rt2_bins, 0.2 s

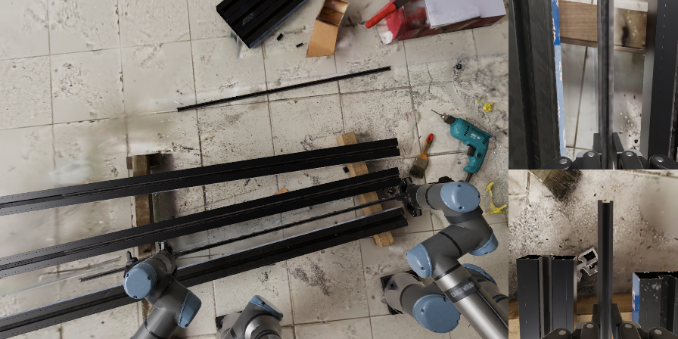R 371 -353 148, 0 2 -100, -100 -2 0, 14. L 352 463 163, 0 1 -100, 100 2 0, 14. Camera 487 147 1198, 9 -2 -100, -23 -97 0

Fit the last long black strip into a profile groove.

0 122 134 128 128 128 128 255 121 134 128 128 128 128 255
